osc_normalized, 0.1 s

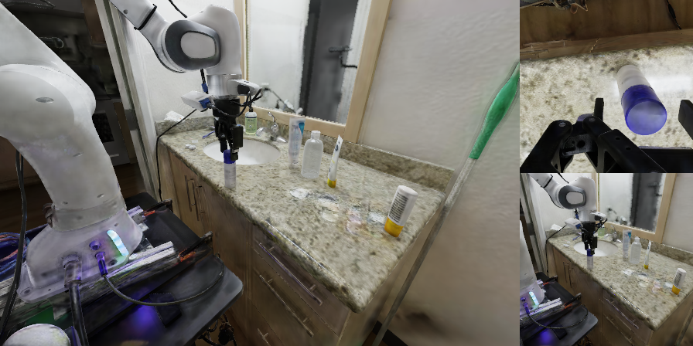R 331 -66 108, 0 0 -100, 26 97 0, 72. Camera -23 -515 330, 66 60 -45, 68 -73 2

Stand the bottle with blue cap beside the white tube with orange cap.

[0.003, 0.000, -0.026, 0.000, 0.000, 0.000, -0.62]
